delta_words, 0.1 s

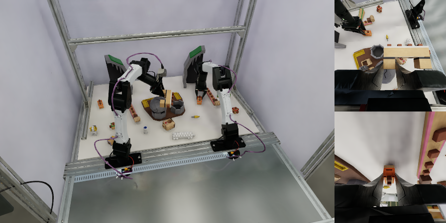R 229 966 1168, -4 100 2, 100 4 -8, 31. L -25 780 990, 86 51 -7, -7 -2 -100, 31. Camera 999, 0 69 73, 100 0 0

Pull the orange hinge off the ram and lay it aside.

R down 5 near 3 tipnear 1 cw 1 tipright 1 close 31 L right 0 tipaway 0 close 31
